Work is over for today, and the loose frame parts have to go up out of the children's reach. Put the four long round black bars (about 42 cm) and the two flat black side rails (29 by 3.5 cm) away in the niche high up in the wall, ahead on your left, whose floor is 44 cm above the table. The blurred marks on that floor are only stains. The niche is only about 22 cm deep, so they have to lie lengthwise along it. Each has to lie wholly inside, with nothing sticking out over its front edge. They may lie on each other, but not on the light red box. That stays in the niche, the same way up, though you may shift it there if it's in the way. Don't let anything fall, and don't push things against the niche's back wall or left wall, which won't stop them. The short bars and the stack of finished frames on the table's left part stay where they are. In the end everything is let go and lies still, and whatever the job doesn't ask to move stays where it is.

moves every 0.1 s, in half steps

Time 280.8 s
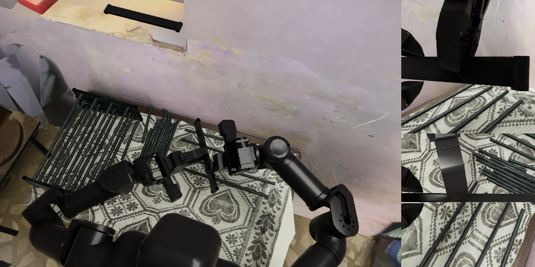C565 R508775345460591512591536521015e589728286 L506776361584536541464593492035e378762296

R495498497 L500500500500500500465
R495498495
R495498495
R495498497
R495498497
R495496495499498502518
R497496495499498502518
R499490496500498502516
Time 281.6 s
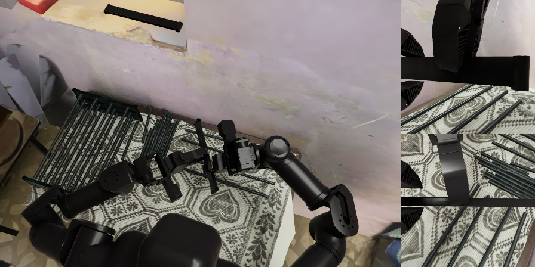C565 R507774344459591511590538522028e589728286 L506776361584536541464593492035e378762296

R509488502502500500507
R521472501 L494492508498498500490
R529460501 L487486513498494500490
R549460491503508493500 L470466528500488500490
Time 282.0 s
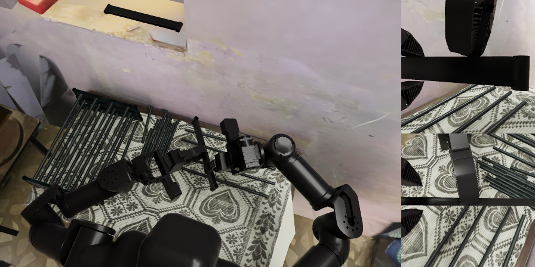C565 R510768342458590511590538522032e591724284 L504774363582537543464593490035e377760297

R567466480504510491500e547454456 L459452534500486500490
R586494463505514486500e560462433 L440432553500478502490
R594516453507518484500 L431422563500474502490
R594530447506518482507 L425412567502472500490
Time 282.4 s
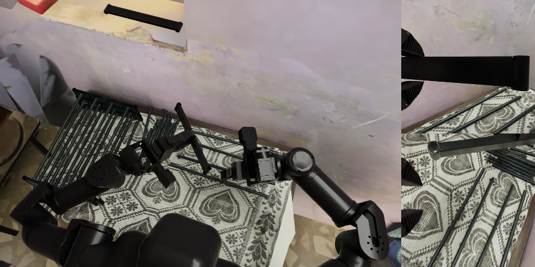C565 R525767334467593517594530515033e602719271 L491761374574538556465592483035e373755297

R594530447506518482507 L422410570502470500490
R594528447508518482508 L422408570500470500490
R596528447508520482505 L422406570502470500490
R594528447506520482506 L422404572502470501490
